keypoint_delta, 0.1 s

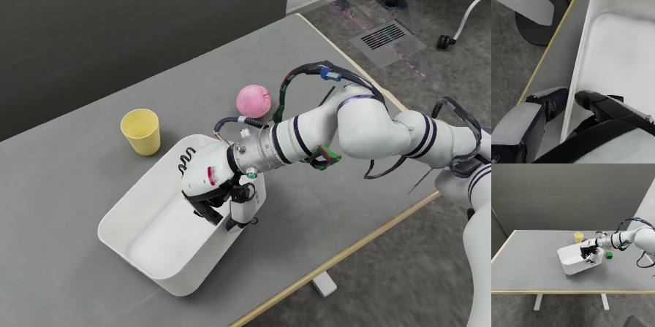R -32 629 267, 14 93 -33, -88 27 40, 3, tips 28 57 147, 28 86 151, 9 71 89, -3 72 83, -28 76 80. Camera 751, 0 85 53, 100 0 0

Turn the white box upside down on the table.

R453447532515484477526487475t500500500i500500500
